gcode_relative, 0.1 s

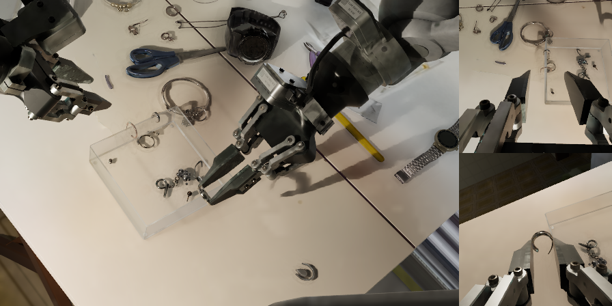R 352 47 69, -41 72 -56, 91 38 -18, 23. L 439 174 127, 35 -62 -70, -87 -49 0, 36. Camera -2 199 699, 52 -23 -82, -12 -97 20

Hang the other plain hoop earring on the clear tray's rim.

T1 G91 G1 X-0.8 Y4.1 Z-0.8 A2.0 B-0.3 C0.7 S17.1
T2 G91 G1 X0.0 Y0.0 Z0.0 A0.0 B0.0 C0.0 S36.1
